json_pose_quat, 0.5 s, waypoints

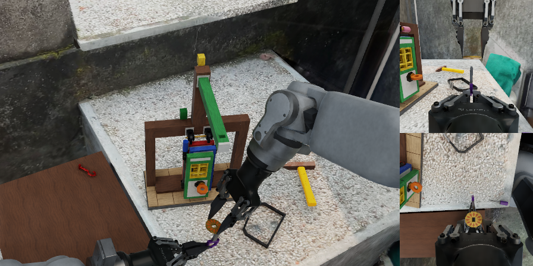R 482 -112 152, -16 41 -90, -93 -38 -1, 35. L 476 -95 76, 36 -91 -18, -93 -37 0, 6. Camera 2 3 869, 71 -10 -69, -7 -100 7
{"right": {"position": [0.482, -0.112, 0.152], "rotation": [0.129, -0.809, 0.542, 0.184], "gripper": 0.035}, "left": {"position": [0.476, -0.095, 0.076], "rotation": [0.360, 0.635, -0.432, 0.529], "gripper": 0.006}}

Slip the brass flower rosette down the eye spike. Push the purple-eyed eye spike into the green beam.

{"right": {"position": [0.484, -0.120, 0.144], "rotation": [0.135, -0.810, 0.539, 0.186], "gripper": 0.000}, "left": {"position": [0.477, -0.095, 0.076], "rotation": [0.360, 0.635, -0.432, 0.530], "gripper": 0.000}}
